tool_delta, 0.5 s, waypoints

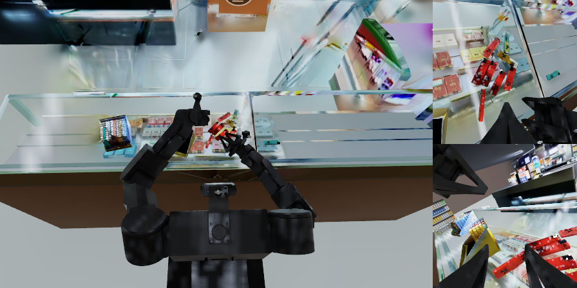R 51 1076 653, -74 -5 67, 60 40 69, 41. L -25 1002 698, 52 74 43, 85 -43 -29, 0. Camera 1181, 1 87 49, 100 -1 0

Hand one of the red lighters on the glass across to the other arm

R499495501462491505501 L479445456524525524500
